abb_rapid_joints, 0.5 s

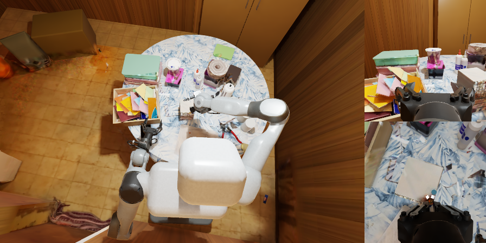R joints 45 63 -96 99 149 -30 42, 504 -46 159, 24 11 -96, 42 -91 0, 11. L joints 98 -73 -35 -130 -12 17 2, 415 211 203, 95 -16 -25, -17 -99 0, 89. Camera -13 34 1338, 34 0 -94, 4 -100 2
T_ROB_R: MoveAbsJ [44.6,62.8,-95.9,98.9,148.8,-29.6,41.8], vmax, fine, tool0;
T_ROB_R: g_MoveTo 11.5;
T_ROB_L: MoveAbsJ [98.5,-73.3,-34.6,-129.6,-11.9,16.6,2.3], vmax, fine, tool0;
T_ROB_L: g_MoveTo 89.4;

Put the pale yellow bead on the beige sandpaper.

T_ROB_R: MoveAbsJ [46.3,62.3,-95.8,100.3,150.3,-29.9,42.7], vmax, fine, tool0;
T_ROB_R: g_MoveTo 3.7;
